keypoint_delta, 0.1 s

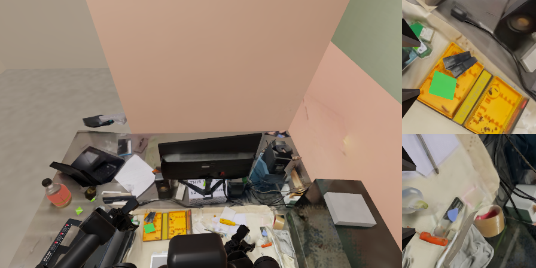R 271 1198 332, 65 63 43, 64 -15 -75, 71. L -340 1117 388, 29 92 25, 64 0 -77, 54. Camera 1253, 1 73 68, 100 -2 0

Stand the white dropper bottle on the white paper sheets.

R504503503525493469474505529 L500500500503500497497500503
